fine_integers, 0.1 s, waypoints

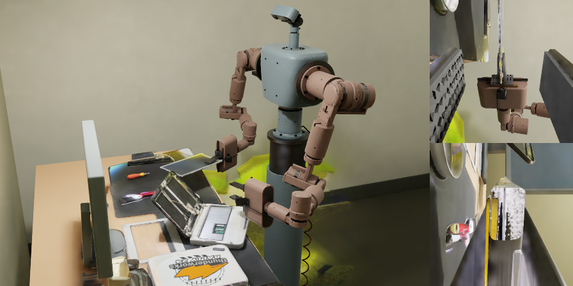R 333 -81 101, 82 57 -1, 1 0 100, 2. L 347 244 123, 28 -96 -5, 0 -6 100, 43. Camera 938 1679 873, -32 -88 -34, -94 34 0
33257,-8099,10091,8693,16538,16340,247,34683,24401,12257,16163,2151,2313,4252

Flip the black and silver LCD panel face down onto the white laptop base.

34223,-7263,11437,8309,16757,16718,0,34726,24475,12243,16170,2186,2290,4153
